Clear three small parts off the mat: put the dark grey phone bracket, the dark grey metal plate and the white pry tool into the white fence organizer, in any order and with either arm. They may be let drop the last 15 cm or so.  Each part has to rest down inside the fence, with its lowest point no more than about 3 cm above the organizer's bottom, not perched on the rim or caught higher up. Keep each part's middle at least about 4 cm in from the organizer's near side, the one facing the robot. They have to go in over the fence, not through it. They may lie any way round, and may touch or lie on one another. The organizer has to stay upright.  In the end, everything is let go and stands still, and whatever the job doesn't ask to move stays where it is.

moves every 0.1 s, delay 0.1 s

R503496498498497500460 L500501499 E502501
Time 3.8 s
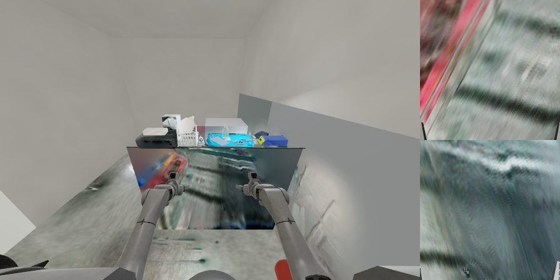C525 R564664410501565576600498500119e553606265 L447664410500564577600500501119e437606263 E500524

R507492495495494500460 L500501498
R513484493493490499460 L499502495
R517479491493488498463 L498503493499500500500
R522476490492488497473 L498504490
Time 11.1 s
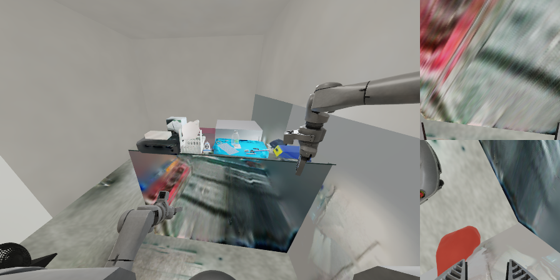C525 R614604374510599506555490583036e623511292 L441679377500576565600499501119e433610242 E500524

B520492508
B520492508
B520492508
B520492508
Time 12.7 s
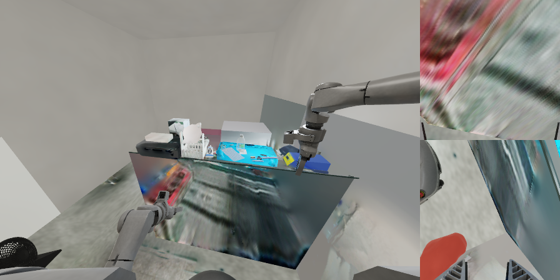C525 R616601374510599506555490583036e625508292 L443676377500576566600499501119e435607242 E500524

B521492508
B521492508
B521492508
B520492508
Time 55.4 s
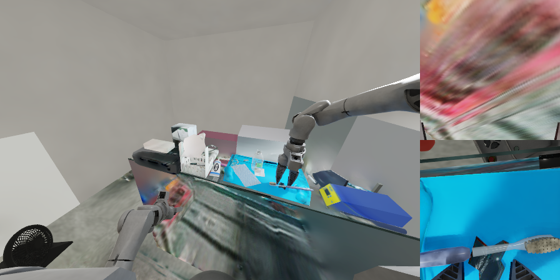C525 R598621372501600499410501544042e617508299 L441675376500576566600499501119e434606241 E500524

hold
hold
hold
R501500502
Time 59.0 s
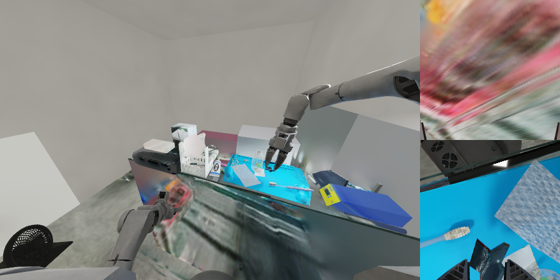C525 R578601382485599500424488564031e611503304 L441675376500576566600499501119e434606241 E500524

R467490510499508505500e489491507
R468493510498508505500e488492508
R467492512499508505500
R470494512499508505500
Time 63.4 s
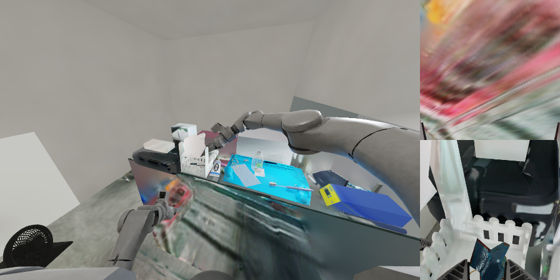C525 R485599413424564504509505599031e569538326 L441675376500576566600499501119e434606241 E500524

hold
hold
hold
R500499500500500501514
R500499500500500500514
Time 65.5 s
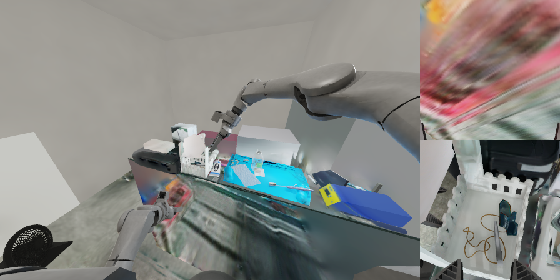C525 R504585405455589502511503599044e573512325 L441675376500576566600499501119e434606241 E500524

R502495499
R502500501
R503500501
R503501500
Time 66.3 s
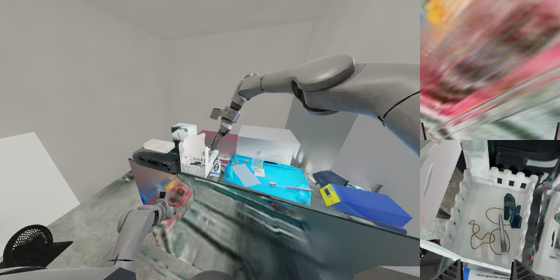C525 R504583405457590502510503599044e570509324 L441675376500576566600499501119e434606241 E500524

hold
hold
hold
hold
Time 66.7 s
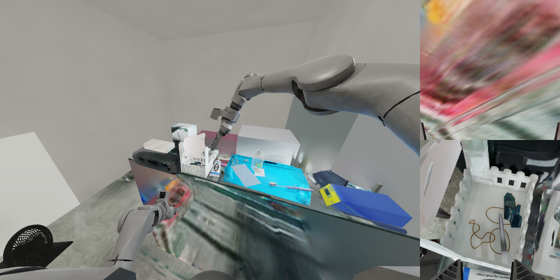C525 R504583404457590502510503599044e570509324 L441675376500576566600499501119e434606241 E500524

hold
hold
hold
hold
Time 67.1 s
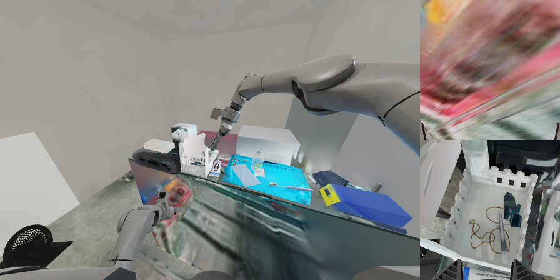C525 R504583404457590502510503599044e571509324 L441675376500576566600499501119e434606241 E500524

hold
hold
hold
hold
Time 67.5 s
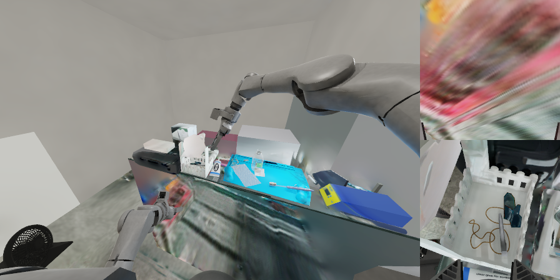C525 R504583404457590502510503599044e571509324 L441675376500576566600499501119e434606241 E500524

done
